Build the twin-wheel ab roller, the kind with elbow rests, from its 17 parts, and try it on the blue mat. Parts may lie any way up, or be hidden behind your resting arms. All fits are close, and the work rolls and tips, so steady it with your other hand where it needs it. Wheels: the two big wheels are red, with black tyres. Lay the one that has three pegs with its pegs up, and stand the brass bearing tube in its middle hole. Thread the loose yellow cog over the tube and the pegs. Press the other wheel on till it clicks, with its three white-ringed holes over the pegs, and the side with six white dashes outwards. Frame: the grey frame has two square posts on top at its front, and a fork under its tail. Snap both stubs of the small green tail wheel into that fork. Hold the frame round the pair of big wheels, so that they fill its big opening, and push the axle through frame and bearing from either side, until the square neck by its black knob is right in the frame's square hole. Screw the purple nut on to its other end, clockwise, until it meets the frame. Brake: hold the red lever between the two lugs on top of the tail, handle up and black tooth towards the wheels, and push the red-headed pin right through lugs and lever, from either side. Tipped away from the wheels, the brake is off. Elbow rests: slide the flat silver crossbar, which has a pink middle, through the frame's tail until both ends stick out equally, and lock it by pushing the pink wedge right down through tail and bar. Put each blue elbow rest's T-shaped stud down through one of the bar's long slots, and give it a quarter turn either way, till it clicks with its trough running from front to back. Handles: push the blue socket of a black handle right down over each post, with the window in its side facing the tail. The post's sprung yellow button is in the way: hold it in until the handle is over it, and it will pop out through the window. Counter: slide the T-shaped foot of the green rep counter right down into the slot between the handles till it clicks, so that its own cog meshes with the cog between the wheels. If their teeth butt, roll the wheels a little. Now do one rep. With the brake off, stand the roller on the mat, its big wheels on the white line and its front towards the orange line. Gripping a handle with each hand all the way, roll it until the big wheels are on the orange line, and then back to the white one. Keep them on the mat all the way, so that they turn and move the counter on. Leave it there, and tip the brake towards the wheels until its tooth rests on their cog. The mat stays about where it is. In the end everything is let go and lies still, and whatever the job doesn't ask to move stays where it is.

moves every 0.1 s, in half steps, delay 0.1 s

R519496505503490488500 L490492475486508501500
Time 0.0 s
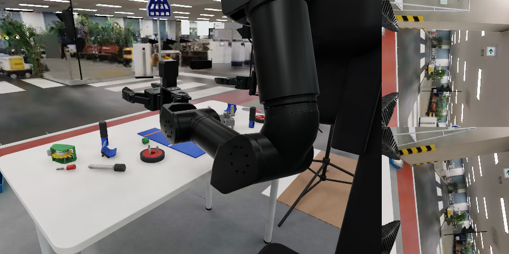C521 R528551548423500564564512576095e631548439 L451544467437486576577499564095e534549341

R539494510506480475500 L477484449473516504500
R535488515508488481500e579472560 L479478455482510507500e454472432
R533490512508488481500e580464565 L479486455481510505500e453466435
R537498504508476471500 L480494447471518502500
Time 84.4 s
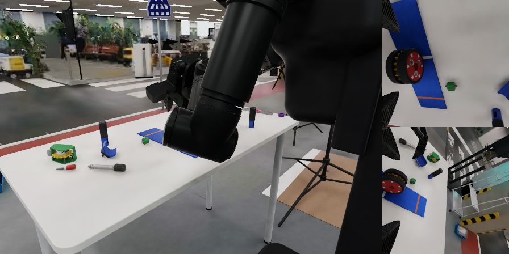C521 R517549501409542500516535592095e652532475 L486580466482586547442452566093e506548358

L469486464489516512460
L460494450482524512460
L462492461487516510460e437460469
L457494462487516510464e437454469
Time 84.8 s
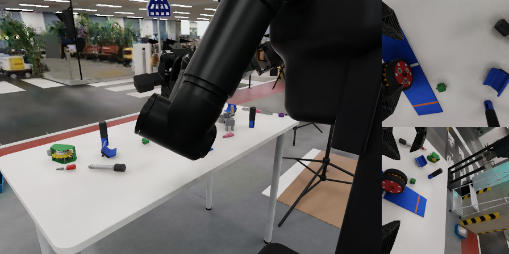C521 R517549501409542500516535592095e652532475 L480578457482590540455456578066e495542351

L458500454482524512479
L459496464487516513489
L460498463487516510500
L458506454483524508500e443434464
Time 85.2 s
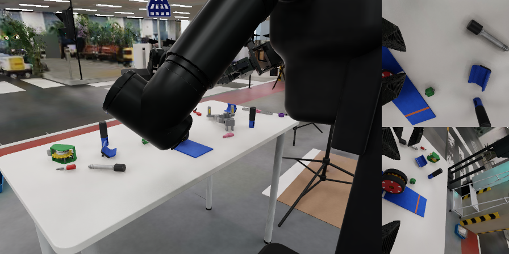C521 R517549501409542500516535592095e652532475 L473578449482593533469463587039e485533345

L456500464486516508500e448438473
L454502462485518510500
L457512455481526508500
L456508464486516508500
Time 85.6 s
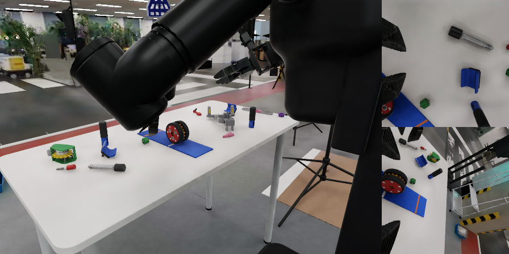C521 R517549501409542500516535592095e652532475 L466580441482595525485472595038e477523340

L455508466488516507500e472452484
L455514456484524505500e469444484
L454510462485516507500
L462514469485516504500
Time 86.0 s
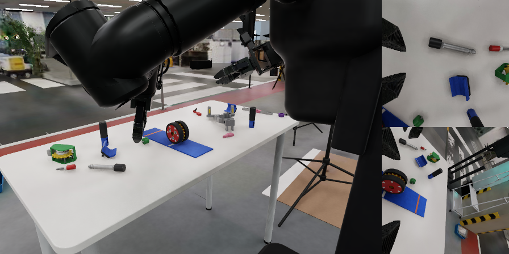C521 R517549501409542500516535592095e652532475 L458582433481597517499482598038e472514336

L467524468484520502500
L461522467485516504500
L478512482491510502500e488478502
L487516490494508502500e488482504
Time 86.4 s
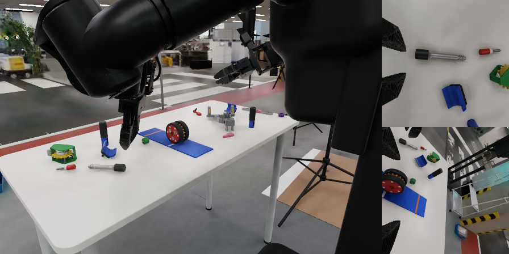C521 R517549501409542500516535592095e652532475 L452586428481598510511492599038e470511336

L485520491494508502500
L488522492493508501500
L489518496496508501500
L493514498496506501500
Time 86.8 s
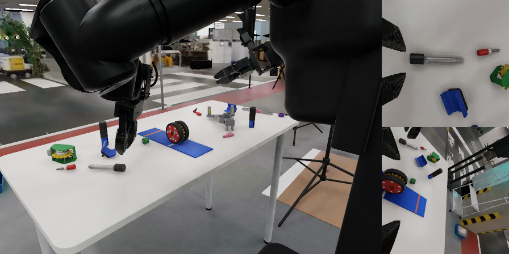C521 R517549501409542500516535592095e652532475 L449590426481598507516496599038e468509338

L493514495496504501500
L495514497497506500500
L495514497497506500500e491490507
L495510497e491488507
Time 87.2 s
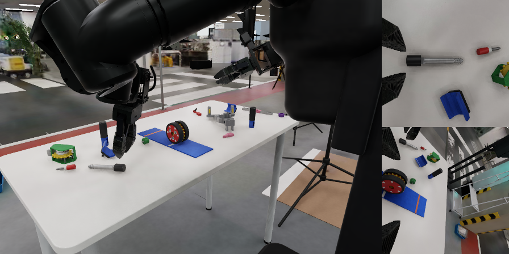C521 R517549501409542500516535592095e652532475 L448593425481598505520499598038e468509339

L495504497
hold
hold
hold
